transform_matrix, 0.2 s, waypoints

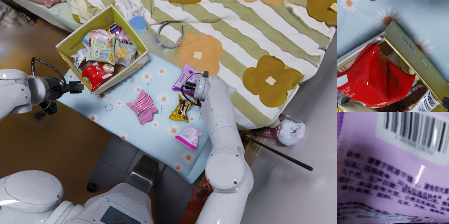R 522 -29 19, 14 10 -98, 95 28 17, 39. L 254 391 256, 26 0 -97, -48 87 -13, 78. Camera 314 22 1039, 4 2 -100, 49 -87 0
right matrix: -0.288 0.947 0.144 0.522 0.956 0.276 0.101 -0.029 0.056 0.167 -0.984 0.019; gripper: 0.039
left matrix: -0.840 -0.476 0.260 0.254 -0.493 0.870 -0.001 0.391 -0.226 -0.129 -0.966 0.256; gripper: 0.078

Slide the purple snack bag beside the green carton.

right matrix: -0.285 0.950 0.130 0.505 0.958 0.277 0.081 0.025 0.041 0.148 -0.988 0.020; gripper: 0.037
left matrix: -0.842 -0.474 0.257 0.254 -0.490 0.871 0.000 0.390 -0.224 -0.126 -0.966 0.256; gripper: 0.079
